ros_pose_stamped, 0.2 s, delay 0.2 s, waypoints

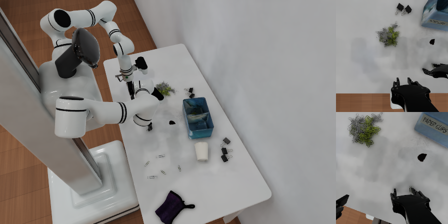R 246 -2 15, -2 4 -100, 37 -93 -4, 62. L 221 163 96, 0 0 -100, 0 -100 0, 35. Camera 129 -678 1088, 20 54 -82, 94 -34 0
right_pose: {position: {x: 0.2463, y: -0.0018, z: 0.0151}, orientation: {x: -0.982, y: -0.188, z: 0.005, w: 0.021}}
right_gripper: {position: 0.0616}
left_pose: {position: {x: 0.2208, y: 0.1628, z: 0.0961}, orientation: {x: -1.000, y: 0.001, z: 0.001, w: 0.001}}
left_gripper: {position: 0.0350}

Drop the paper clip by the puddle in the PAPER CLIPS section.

right_pose: {position: {x: 0.2437, y: 0.0066, z: 0.0159}, orientation: {x: -0.982, y: -0.188, z: 0.005, w: 0.022}}
right_gripper: {position: 0.0620}
left_pose: {position: {x: 0.2216, y: 0.1597, z: 0.0961}, orientation: {x: -1.000, y: 0.002, z: 0.001, w: 0.002}}
left_gripper: {position: 0.0265}
